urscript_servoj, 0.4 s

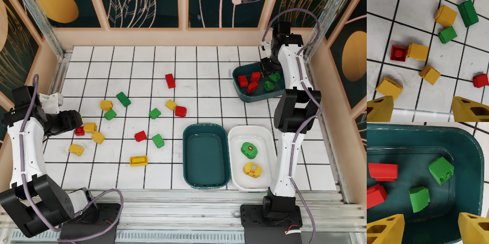R joints -3 138 134 -66 9 -22, 542 -368 115, 32 -18 -93, 23 -94 26, 49. L joints 26 70 59 -57 18 6, 265 374 170, 46 -13 -88, 21 -94 25, 53. Camera -163 -23 964, 48 2 -88, 1 -100 -1
servoj([-0.0463, 2.4102, 2.3373, -1.1483, 0.1525, -0.3875]) # right
rq_move(120) # right
servoj([0.4549, 1.2176, 1.0284, -0.9923, 0.3139, 0.1086]) # left
rq_move(110) # left

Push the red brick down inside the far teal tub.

servoj([-0.0430, 2.3818, 2.3554, -1.2037, 0.1539, -0.3833]) # right
rq_move(118) # right
rq_move(107) # left
